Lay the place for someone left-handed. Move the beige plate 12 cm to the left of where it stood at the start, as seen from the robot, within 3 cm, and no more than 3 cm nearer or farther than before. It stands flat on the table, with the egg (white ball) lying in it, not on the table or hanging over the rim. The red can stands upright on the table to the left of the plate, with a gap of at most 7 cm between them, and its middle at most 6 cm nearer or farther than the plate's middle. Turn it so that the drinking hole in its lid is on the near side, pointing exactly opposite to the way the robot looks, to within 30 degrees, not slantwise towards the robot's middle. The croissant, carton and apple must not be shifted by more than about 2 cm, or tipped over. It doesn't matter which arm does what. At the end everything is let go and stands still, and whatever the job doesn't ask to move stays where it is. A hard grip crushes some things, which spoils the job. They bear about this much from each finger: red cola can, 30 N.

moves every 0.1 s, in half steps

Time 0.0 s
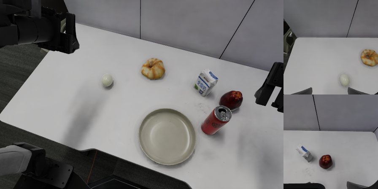C562 R588609307520566572596503471074 L445606352521563575595503470073

L512514486491500499460
L524528471482500497460
L550552446467500496472
L569576423454502496494
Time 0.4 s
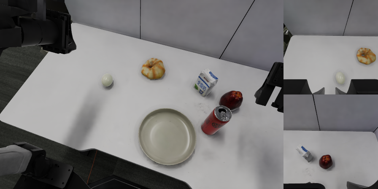C562 R588609307520566572596503471074 L451608349524566571595499468028

L583596406442504498511
L587608398436504498500
L587612392434502498500
L588612389432502499500
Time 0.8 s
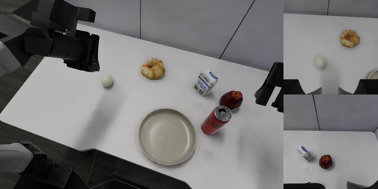C562 R588609307520566572596503471074 L465618338529579554593490464034

L589614385432502497500
L591616384430504498500
L590614382430504498500
L592608384430504500500
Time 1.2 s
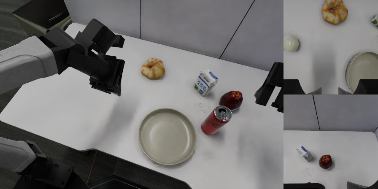C562 R588609307520566572596503471074 L483634321533591523590476465034

L587600387434504498500
L584594397441504498500
L566576418453502498500
L548562436462502500500
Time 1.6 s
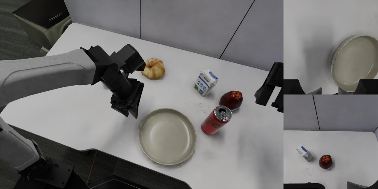C562 R588609307520566572596503471074 L495647307534594497589467469034

L524538458475500500500
L508524474484500501500
L501516483490500501500
L497516484492500502500
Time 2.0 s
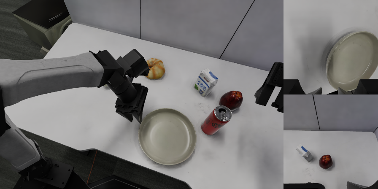C562 R588609307520566572596503471074 L498649305535593492589464471034

L496516487492500502500
L495516485493500504500
L493516485493500504500
L492514488495500504500
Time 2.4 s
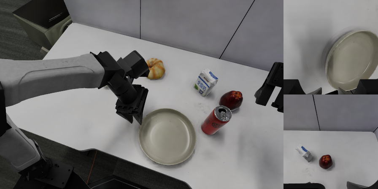C562 R588609307520566572596503471074 L498650304535593490589464472034

L494510494
L497504499
hold
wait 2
L509514510
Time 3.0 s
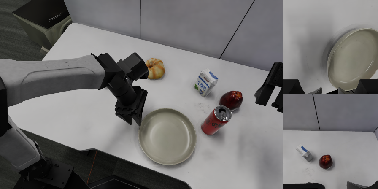C562 R588609307520566572596503471074 L497651303534593489589464472034

L518528515501500497500
L525548517
L529556518
L528556510
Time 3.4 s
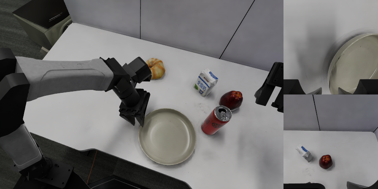C562 R588609307520566572596503471074 L500659305533594488589465472034

L526554502
L520540498504500499500
L516530497
L511514503
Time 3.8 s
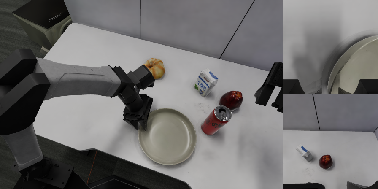C562 R588609307520566572596503471074 L503665303534593488589464472034

L506508504
L502504506
L500504506
L497504505
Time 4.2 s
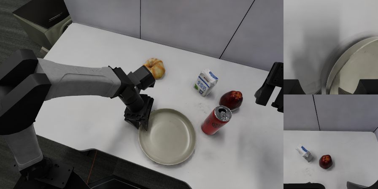C562 R588609307520566573596503471074 L503666304535593488589463472034

L497504503
L497504503
L497504503
hold
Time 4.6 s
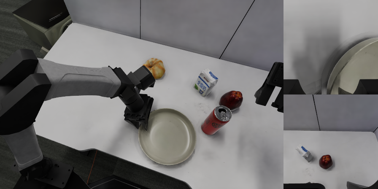C562 R588609307520566573596503471074 L503666304534593489589464472034

hold
hold
hold
hold
L502498499498500501466
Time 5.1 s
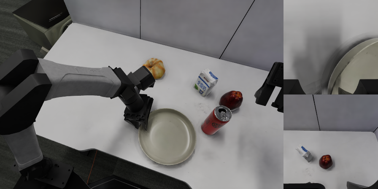C562 R588609307520566573596503471074 L503666304534594490589465472027

L500498500498500501466
L502498499498500501480
L503496501500500500494
L501496502500500500494
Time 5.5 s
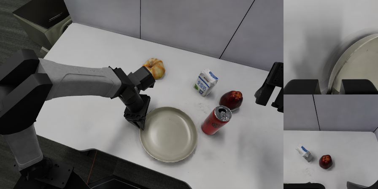C562 R588609307520566573596503471074 L503667304534594489589465472006

L501496502500500500494
L494478500498502501494
L487460500
L456452508498504501494
L432448518501506497494
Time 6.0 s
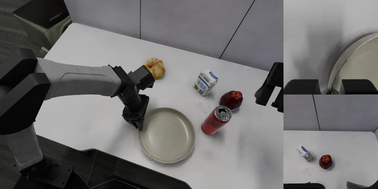C562 R588609307520566573596503471074 L500665304530594487590467472006

L406452528504504492494
L394464530503504491494
L394478524501506491494
L401488520501508491494
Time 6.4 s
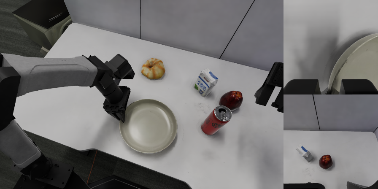C562 R588609307520566573596503471074 L483662310530595489591468474006

L425504516501508489494
L447516511503508489494
L475518502503508489494
L497518497502508487494
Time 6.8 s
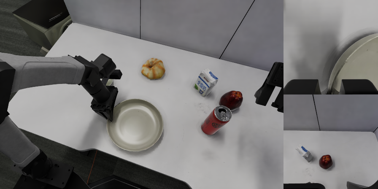C562 R588609307520566573596503471074 L473665312530595488591468474006

L506508500503506489494
L506504498501504491494
L503502497500502494494
L503502497500502494494
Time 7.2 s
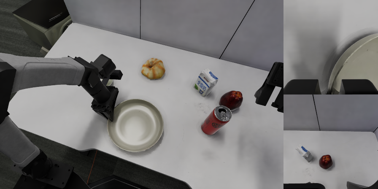C562 R588609307520566573596503471074 L473666312531594489590467472006

L503502497500502494494
L503502497498500494494
L501500496
hold
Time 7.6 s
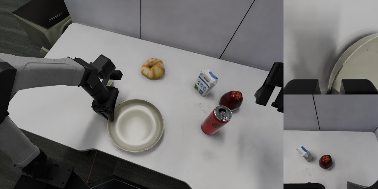C562 R588609307520566573596503471074 L473666312533594489589465472006

hold
hold
hold
hold
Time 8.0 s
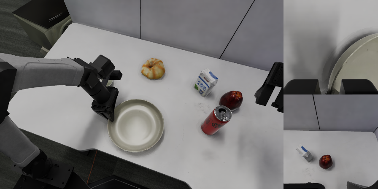C562 R588609307520566573596503471074 L474666312534593488589464472006

L499498498500500500540
L499498498500500500540
L498496501500500500540
L499496503503500501540
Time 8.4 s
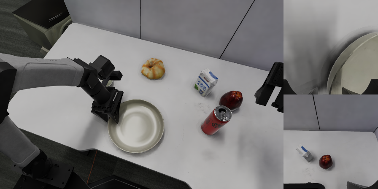C562 R588609307520566573596503471074 L475666311537592486588461473054

L484480501502502506524
L466466500499502511514
L447442517500498519500
L448410540503496516500
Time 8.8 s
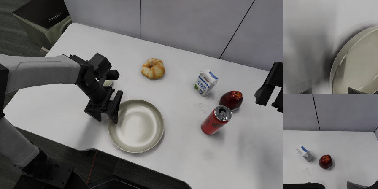C562 R588609307520566573596503471074 L471663310533593483589463474074

L463416594512488523500
L472438627514482536500
L475470643510480545500
L473494641504476551500
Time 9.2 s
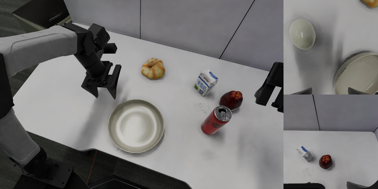C562 R588609307520566573596503471074 L469651332523597494595476478074

L468500628502474550500
L469494624503474547500
L476492600504478537500
L484496581503482528500
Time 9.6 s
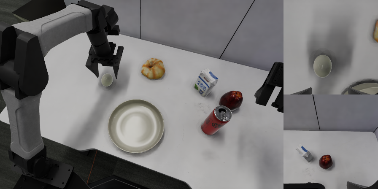C562 R588609307520566573596503471074 L468650353506600499599494488074

L483502537500488521500
L485504513497492516500
L485504499497494511500
L490504503499494509500
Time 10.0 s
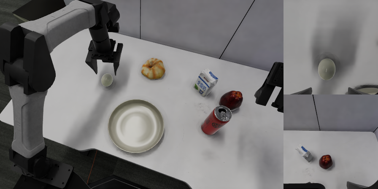C562 R588609307520566573596503471074 L467649355501600498600499491074

L496506508500496506500
L497506509501496504500
L499506509
L498504507
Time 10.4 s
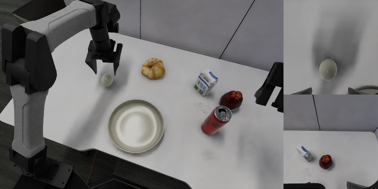C562 R588609307520566573596503471074 L467650355499600498600501492074

L500502506
L500502506
L501500504
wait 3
L501518508
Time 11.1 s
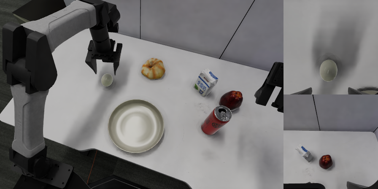C562 R588609307520566573596503471074 L466650356498600499600502493074

L500536513504500499500
L497560511
L495576504
L495580497
